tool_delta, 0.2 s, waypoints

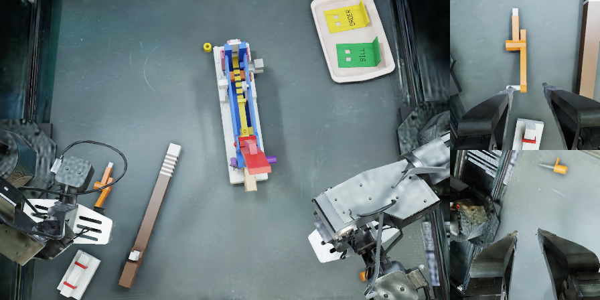R 231 653 42, 52 85 -3, -78 46 -43, 19. L -264 792 76, 6 94 32, 97 2 -24, 31. Camera 874, -1 97 24, 100 1 0

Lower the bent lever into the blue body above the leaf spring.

R516515519505500477499 L500500500500500500499
